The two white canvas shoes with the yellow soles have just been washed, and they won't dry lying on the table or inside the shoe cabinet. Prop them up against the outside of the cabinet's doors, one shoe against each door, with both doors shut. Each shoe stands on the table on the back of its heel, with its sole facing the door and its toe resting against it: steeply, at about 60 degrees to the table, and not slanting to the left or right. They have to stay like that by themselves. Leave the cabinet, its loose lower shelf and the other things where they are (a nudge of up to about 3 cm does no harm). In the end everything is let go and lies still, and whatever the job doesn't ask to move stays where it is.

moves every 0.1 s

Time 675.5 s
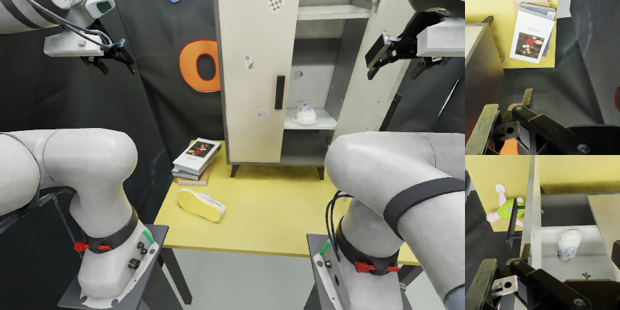C537 R589546378504587550400499510088e564537239 L411546421504588548400499510088e414505270

R494501507501501501500 L497510501498498499500
R488501514501502502500 L495519501495496498500
R479502525502503503500 L493533503492493496500
R471503534503505505500 L491542506489490495500
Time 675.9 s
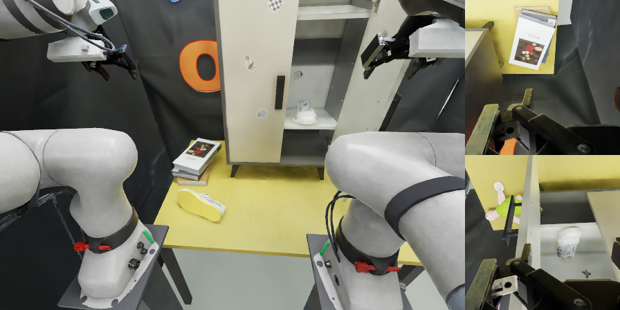C537 R587546382504586551401498511088e564535240 L410552420504590544400501506088e414503272

R466504539503505506500 L491547509488489495500
R472503530502504505500 L493535509491491496500
R472503530501503506500 L496535511491491496500
R470503532502503506500 L499536512491490495500
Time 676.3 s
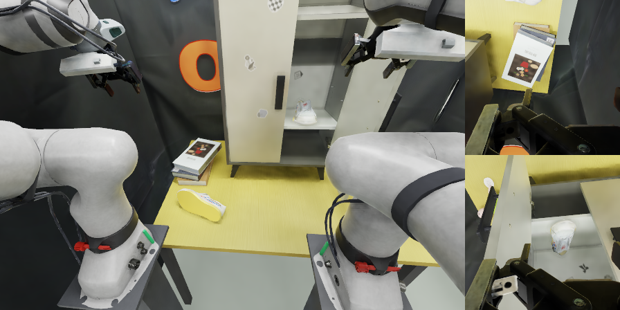C537 R580547391503585553401494515088e566527242 L408564421504594533400505497088e415495280

R466503537503504507500 L501541512490488495500
R471503530502503506500 L501534511492490496500
R471506531502503506500 L503537512491490497500
R470506533502502507500 L505538513491489497500
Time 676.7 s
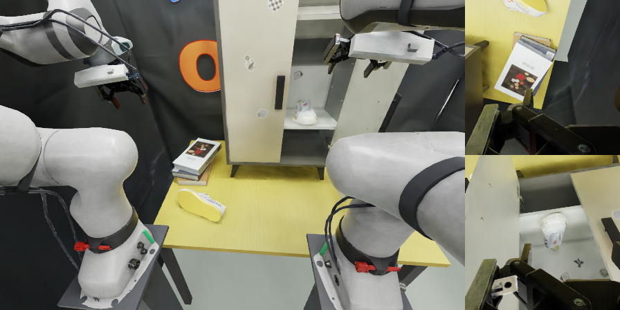C537 R573549400501583555402490517088e567518247 L408576423505597525401508487088e416488291

R467507537503502508500 L507541514490488498500
R472507530502501507500 L506533513491490498500
R472510531501500507500 L508534515491490498500
R472512533502499507500 L510535517490489498500
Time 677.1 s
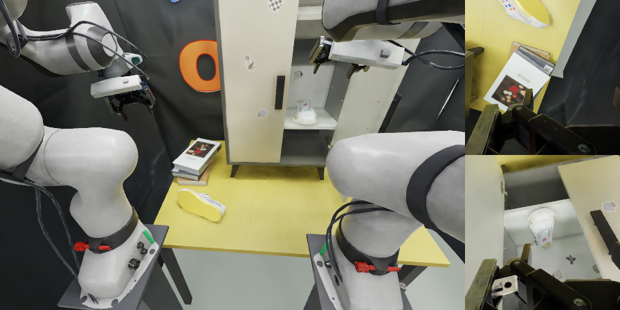C537 R566552409497582557403485517088e569508253 L411588425505599515403508476088e416482304

R470513537502499508500 L512539518489488498500
R474512530501499507500 L511532516491490499500
R478517530501498506500 L513534517491490499500
R481519532501496506500 L515536517491489499500
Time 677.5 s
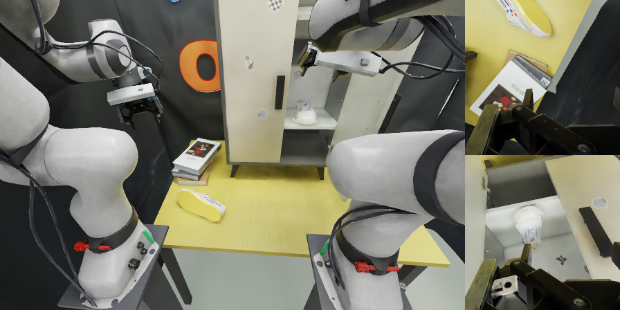C537 R560557418493581559403480515088e572499263 L414599427505600505406506466088e417478319

R482522535502494506500 L518539517490488498500
R485520529501494505500 L515532516492490498500
R492524528501493504500 L517534516491490499500
R498527528501493502500 L519536516491489499500
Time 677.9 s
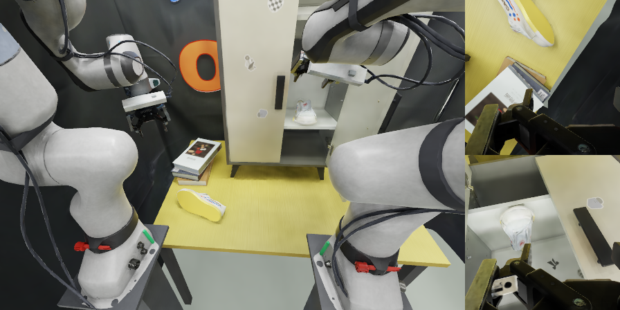C537 R557564426487580559403477510088e576490274 L417610430505600496410503456088e418477334

R503529531502492501500 L523539516490487499500
R502524526501493501500 L521532515492490499500
R506525527501494500500 L523534515491489499500
R509524529501496498500 L525536514491488499500
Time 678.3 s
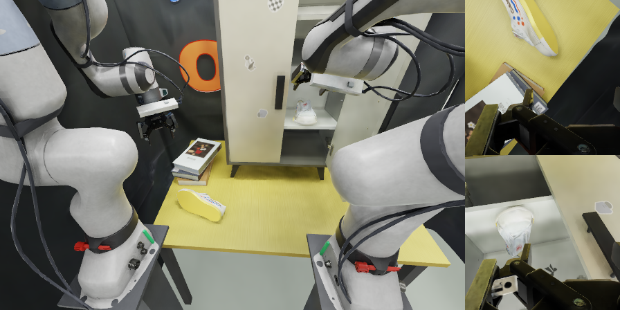C537 R560573432484579559403477504088e580484288 L422620432506599487416498447088e418479349

R513525533502496497500e504482557 L528539513490487499500
R510520529501497497500 L524533511492490499500
R512521532501499496500 L526534510491490499500
R513521535502500495500 L527535509491489499500
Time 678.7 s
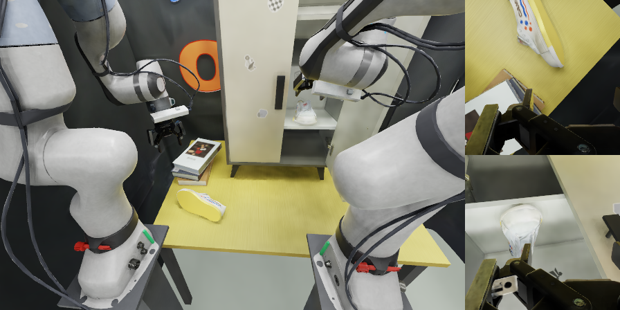C537 R563580438485579559402480502088e580480299 L427630433508598480421494439088e419483361

R516523538502501495500 L530538507489487500500
R513519532502501496500 L526530506491489500500
R514520535502503495500 L527532504490489500500
R515519539502504494500 L528533502490488500500
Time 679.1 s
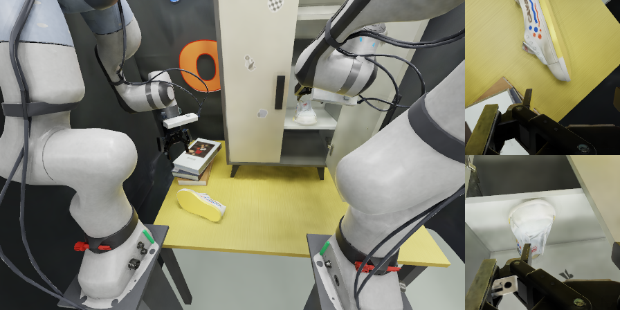C537 R568588447490579561401485504088e579478316 L434641434511595471429487431088e421490375

R517521543503505493500 L531535500489487500500
R513516536502504494500 L525528501491490500500
R513516538502505493500 L527529498491489500500
R514515540503507493500 L528530495490488501500
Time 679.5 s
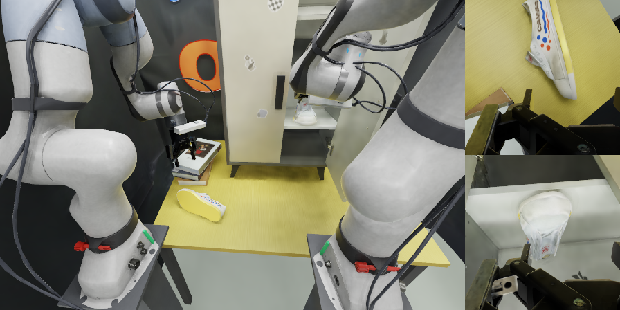C537 R573594456498578562401491508088e574478330 L441651432514592464437480425088e423497384

R516516544503509493500 L531533492489486501500
R512513536503508495500 L526525494491490501500
R508511531502506496500 L525525492491490501500
R505507525502504497500 L524522490492490501500
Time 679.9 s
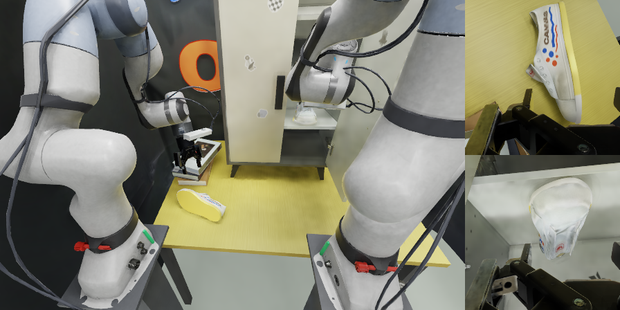C537 R577599464507577563401496515088e567481342 L448660429517589457446472421088e425504391

R503503521503503498500 L523520489492490501500
R501501518503503498500 L521518489493491501500
R501500515502503499500 L519515491494492501500
R500499512502502500500 L515510495495494501500
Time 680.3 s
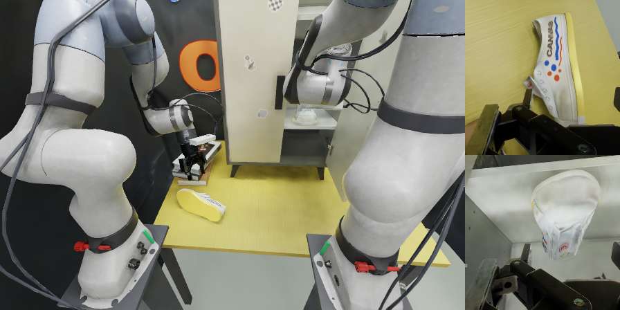C537 R578600467510577564401499516088e564483346 L452666425519586453452466419088e427508395

R499498510502503500500 L513507496496495501500
R499497508502502501500 L512504496497496500500
R499497507 L512504496497496500500
R499496506 L512504495497496500500
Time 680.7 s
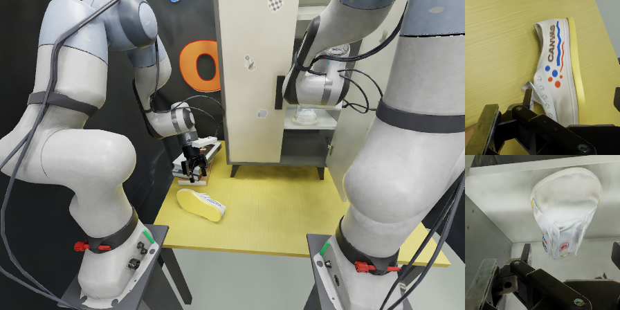C537 R578600468510577564401499517088e563483347 L454668424520585451455464418088e427510396

R499496506 L512504495497496501500
R500497505 L512505494497496501500
R500499504 L511503496497497500500
R501500502 L509502498498498500500
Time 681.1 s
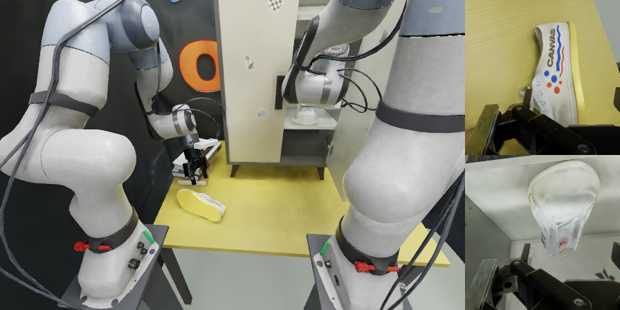C537 R577599470510576565402498518088e563483348 L455669422521584450457462418088e428512397

L507500500
L507499500
L506498500
L506498500
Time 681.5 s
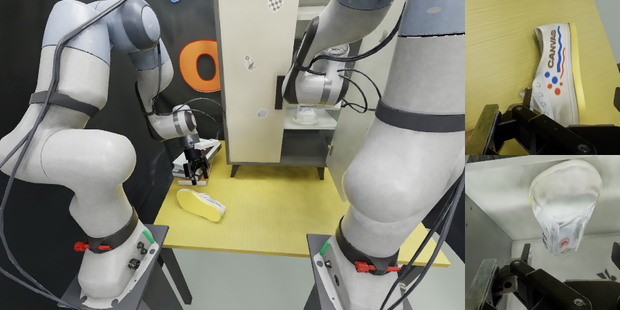C537 R578600470510576565402498518088e563483348 L456670422521584450458462418088e428512397

L505498500
L504499500
hold
hold
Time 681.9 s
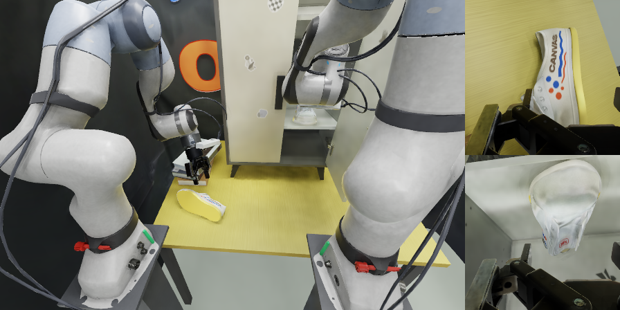C537 R578600470510576565402498518088e563483348 L457669422522583449458461418088e429512397

hold
L498500500
L498500500
L498500500
L498500500
hold
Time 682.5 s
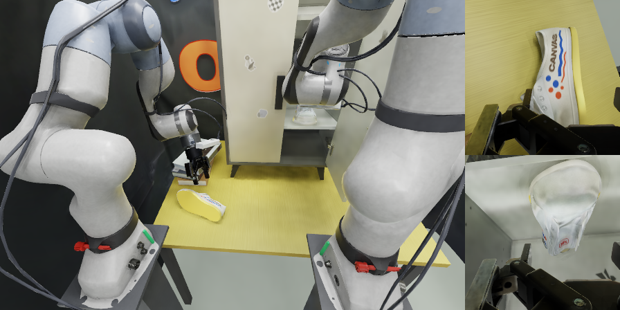C537 R578600470510576565402498518088e563483348 L457669422522583449458461418088e429512397

hold
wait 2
R500502504 L501505497
R501505510498499500500 L502511494
R503513521496498501500 L506523488
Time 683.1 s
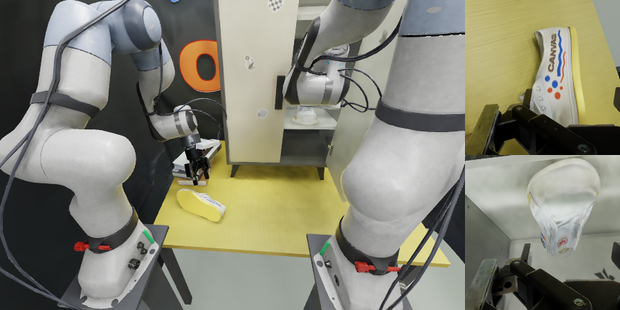C537 R577600471509576565401498517088e564484349 L457670421522583449459460418088e429513398

R505521531494498502500 L509534482500500500500
R507520528495499501500 L508531485
R509526532494499501500 L510535483
R505530533493498501500 L511535484501500499500
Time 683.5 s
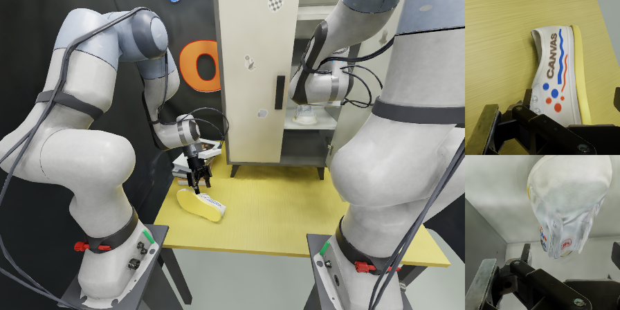C537 R579603477507578562401497515088e567486354 L458678416521583448460458418088e431518401

R501529531493498502500 L511530487
R502528528494498502500 L511528488
R501527524494498502500 L511525490
R500525519495497502500 L510521492
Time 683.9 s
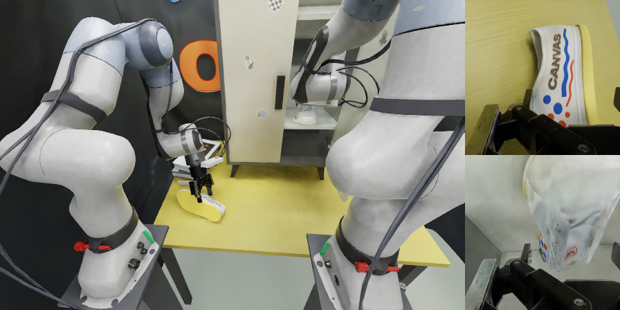C537 R580611485504582557401495514088e572491363 L460687411521582447461458418088e433524404

R499522516495497501500 L509518494502501499500
R500518513496497501500 L509515495
R499515510496497500500 L508515494
R499514508496496499500 L507516492
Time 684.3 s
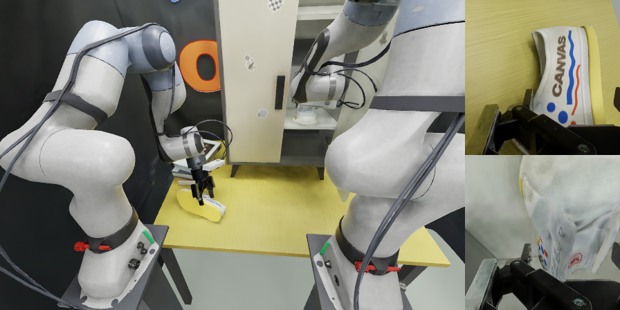C537 R580614488502583555401494514088e575494367 L462690410521583448461458418088e434527405

R499514507496496499500 L506515492
R498514507496496499500 L506513494
R499515507497496500500 L505512493
R499513505497496500500 L505510495
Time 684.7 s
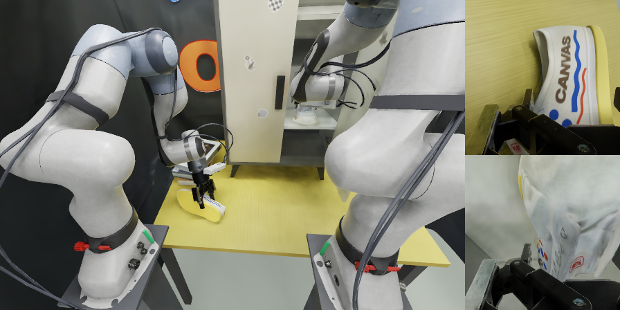C537 R580616490501584554401493513088e576495368 L462693408520583447461457418088e435529405

R499512504497497499500 L505507497
R499510502498497499500 L505504498
R497508502498497499500 L505502499
R497507501498497499500 L505502499
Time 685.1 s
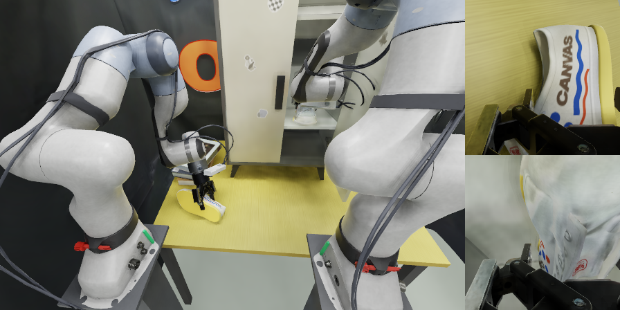C537 R581617490501585553401493512088e577496369 L463695408520583447461458418088e435530406

R497507501498497499500 L504501499
R498506501 L503501499
R498505501
R499503501
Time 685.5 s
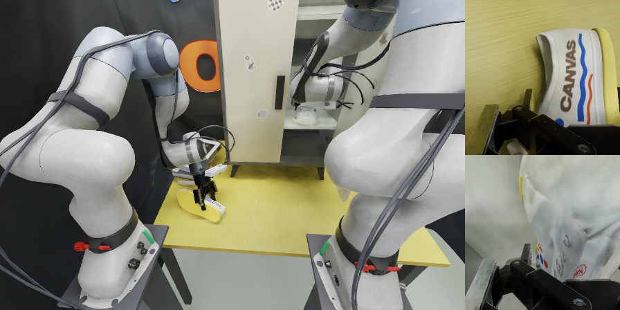C537 R580619490500585552401495510088e577497370 L464695408521583448460459418088e435531406

L499498499
L499498499
L499498499
L499498499
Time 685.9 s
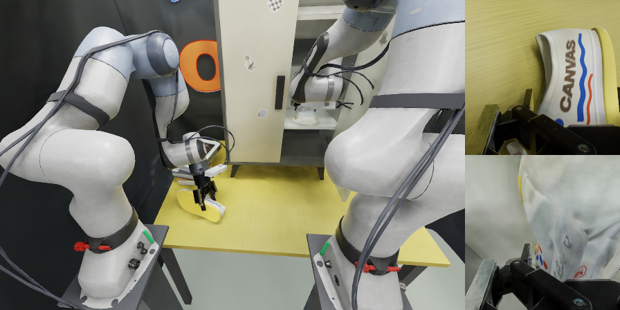C537 R580619491500586552401495510088e577497370 L464695408521583448460459418088e435531406

L499498500
L499498500
L499498501
L500498500
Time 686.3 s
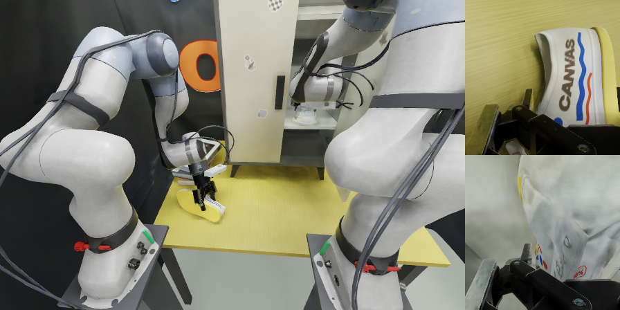C537 R580619491500586552401494510088e577497370 L464695408521583448460459418088e435531406

L500498500
L500498500
L500498500
hold
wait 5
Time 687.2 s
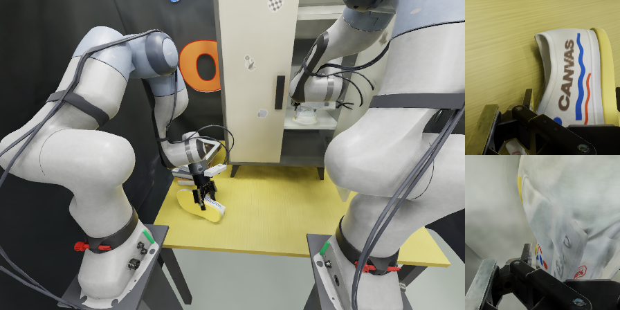C537 R580619491500586552401494510088e577497370 L464695408521583448460459418088e434531406

hold
hold
hold
R500499499500500500460 L500500500499500500460
R500499499500500500460 L500500500499500500460
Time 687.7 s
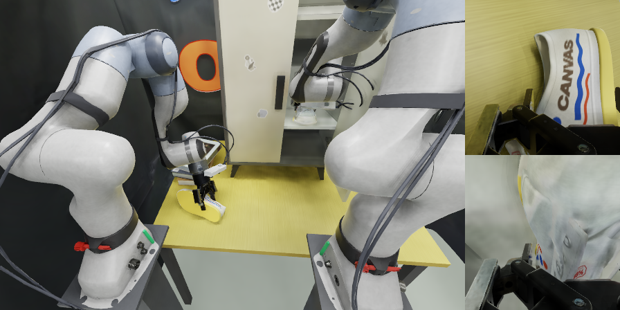C537 R580619491500585552401494510080e577497370 L464695408521583448460459418081e434530406

R500499499500500500460 L500500500499500500460
R501500499500500500460 L500501500499500500460
R501501499500500500460 L500501500499500500460
R501501499500500500460 L500501500499500500460
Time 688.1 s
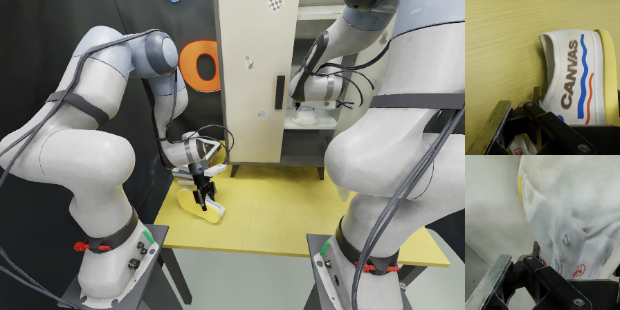C537 R580619491500586552401494510070e577497370 L464695408521583448460459418073e434530406

R501501499500500500460
hold
hold
hold
hold
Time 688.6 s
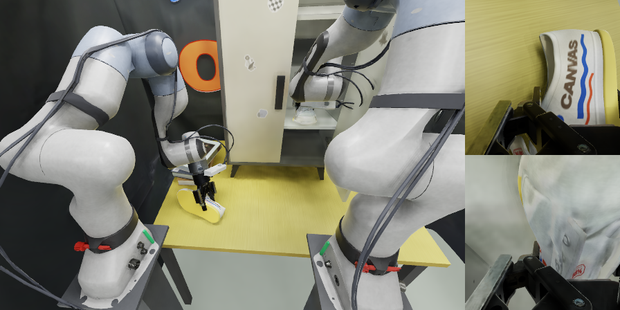C537 R580619491500586552401494510069e577497370 L464694407522583448460459418073e434530406

R500496496 L500493500
R499491492 L500485500
R496484481 L500470504502501499490
R493477471 L500457508503501498490
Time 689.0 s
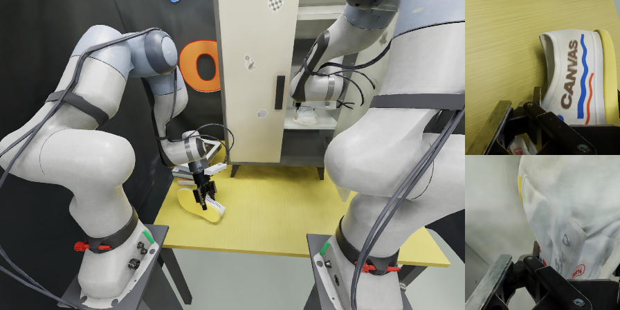C537 R580618489500586551401494510069e577496369 L464693407522582447459458419072e434530406

R492475470 L500454508503502498490
R490473464 L500454511505504495490
R488473460 L500457514506506492490
R488475458 L501462515507506491490
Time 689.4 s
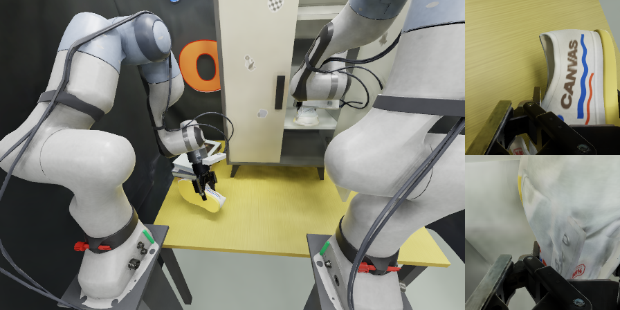C537 R578614478500587550401494510069e575489360 L465681413524583450454464419072e432520401

R487476456 L501465515507507489490
R487475455 L501468514508508487490
R488475456 L502470513508509487490
R490474456502498498490 L502471510509510485490
